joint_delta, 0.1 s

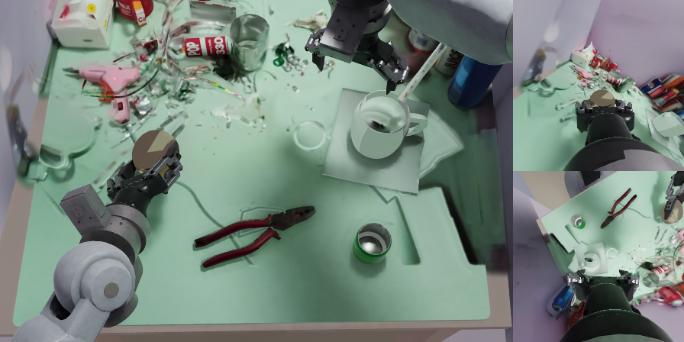R joints 46 79 -114 67 21 26 -56, 595 -172 177, 4 -9 -99, 44 90 -7, 101. L joints 74 -67 -10 -110 -62 19 -37, 533 137 74, 84 -14 -53, 13 -89 44, 77. Camera 89 -17 1030, 39 -1 -92, -2 -100 0

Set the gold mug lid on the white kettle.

R503473557559344567554501 L532477450495410478554483
